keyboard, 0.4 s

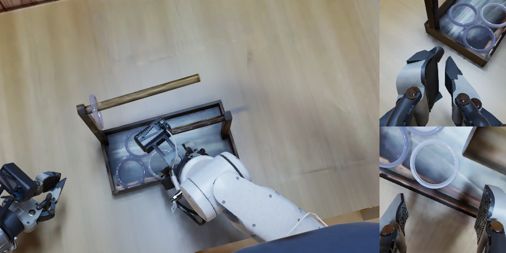R -30 948 192, -31 89 33, 76 3 64, 74. L -263 896 145, 57 43 70, 78 0 -63, 1. Camera 1024, 0 96 28, 100 0 0

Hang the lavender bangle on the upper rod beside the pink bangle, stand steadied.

R> a13 f15 w7 k1 q1 l2 x1
